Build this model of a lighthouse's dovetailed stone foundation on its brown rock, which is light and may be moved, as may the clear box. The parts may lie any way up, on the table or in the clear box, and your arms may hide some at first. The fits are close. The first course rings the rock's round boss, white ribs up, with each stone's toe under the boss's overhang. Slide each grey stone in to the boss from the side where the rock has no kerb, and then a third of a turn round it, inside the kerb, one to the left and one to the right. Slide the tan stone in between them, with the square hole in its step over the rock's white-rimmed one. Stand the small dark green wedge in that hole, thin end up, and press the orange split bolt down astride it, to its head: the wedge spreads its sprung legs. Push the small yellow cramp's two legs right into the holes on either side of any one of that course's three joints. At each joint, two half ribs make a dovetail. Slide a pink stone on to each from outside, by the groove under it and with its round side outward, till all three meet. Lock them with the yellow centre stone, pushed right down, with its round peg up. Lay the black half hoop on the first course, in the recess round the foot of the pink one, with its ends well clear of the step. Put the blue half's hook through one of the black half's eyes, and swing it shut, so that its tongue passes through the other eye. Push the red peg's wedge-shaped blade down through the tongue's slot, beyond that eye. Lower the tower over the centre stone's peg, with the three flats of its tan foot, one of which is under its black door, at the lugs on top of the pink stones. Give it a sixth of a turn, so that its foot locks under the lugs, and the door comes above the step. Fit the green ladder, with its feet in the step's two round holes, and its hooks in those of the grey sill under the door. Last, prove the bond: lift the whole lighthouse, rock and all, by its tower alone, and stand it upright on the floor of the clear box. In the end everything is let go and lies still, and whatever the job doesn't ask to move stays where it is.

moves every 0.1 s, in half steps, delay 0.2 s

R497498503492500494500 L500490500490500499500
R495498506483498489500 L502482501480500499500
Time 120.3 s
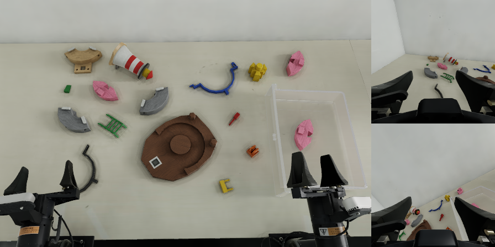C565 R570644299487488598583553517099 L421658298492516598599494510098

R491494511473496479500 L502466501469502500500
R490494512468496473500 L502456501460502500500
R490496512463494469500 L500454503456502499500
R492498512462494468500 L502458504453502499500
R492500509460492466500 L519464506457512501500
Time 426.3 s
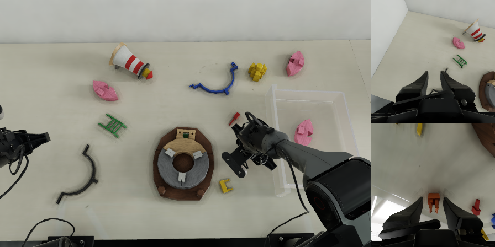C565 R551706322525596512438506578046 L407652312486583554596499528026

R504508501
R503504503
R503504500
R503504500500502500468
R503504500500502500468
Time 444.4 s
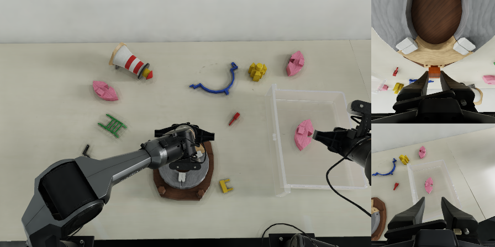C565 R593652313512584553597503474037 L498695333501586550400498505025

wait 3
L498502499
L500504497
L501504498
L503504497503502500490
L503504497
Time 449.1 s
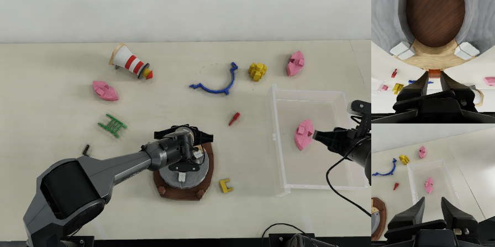C565 R593652313512584553597503474037 L498698333502585552400499505025

L499494502
L500494503
L502496501
L500496503
L502496501
L500496500
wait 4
L500506500
L500510500
L501512498
L501516498
L496524499
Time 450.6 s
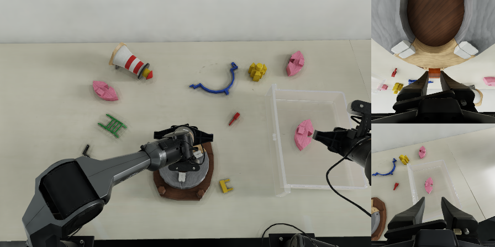C565 R593652313512584553597503474037 L498697333502585552400499504025

L493530499
L494532498
L494530492
L493532486
L492532491
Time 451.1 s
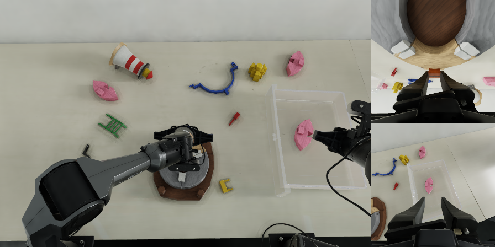C565 R593652313512584553597503474037 L498697333502585553400500504025

L493532496
L492532494
L491532492
L491532492
L491532492
L491532492
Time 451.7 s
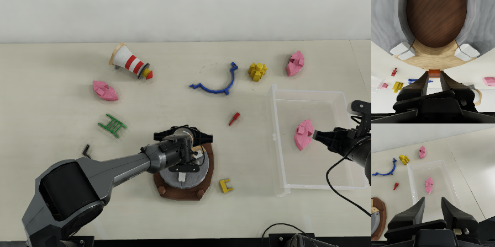C565 R593652313512584553597503474037 L497697333502584554400500504025

L491532492
L491530492
L491528492
L492528494
L492528494
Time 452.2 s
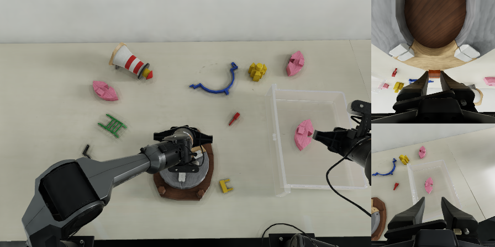C565 R593652313512584553597503474037 L497698333503584555400500505025

L492528494
L491528492
L492528494
L492528494
L492528494
L491528492
L492528494
L494516495
L494506498
L497498500
L500490503
L499490502
L497492503
L496492502
